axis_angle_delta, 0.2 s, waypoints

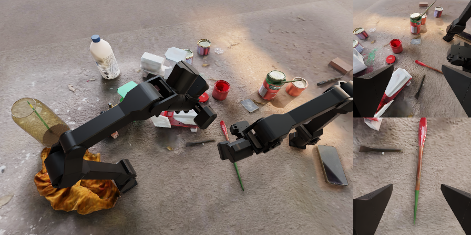R 1 -65 99, 26 2 -96, -2 -100 -3, 86. L 130 58 279, 28 -71 -65, -93 -36 -1, 86. Camera -206 224 784, 50 -12 -86, -23 -97 0

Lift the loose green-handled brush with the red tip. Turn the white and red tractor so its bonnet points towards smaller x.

right position: -0.9 -0.5 -0.7; rotation: -0.32 -0.32 -0.89 4.0; gripper: 8.6
left position: 0.0 0.0 0.0
